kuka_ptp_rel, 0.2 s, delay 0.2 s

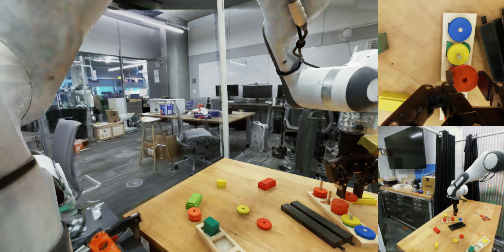R joints -23 39 3 -97 -2 136 -68, 641 -225 87, 1 0 -100, -75 67 -1, 35. Camera 43 -293 366, 64 74 -20, 76 -65 -3

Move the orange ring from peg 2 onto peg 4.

PTP_REL {A1 0.95, A2 0.97, A3 -0.11, A4 1.46, A5 0.04, A6 -0.15, A7 0.90}
GRIP(0.5)
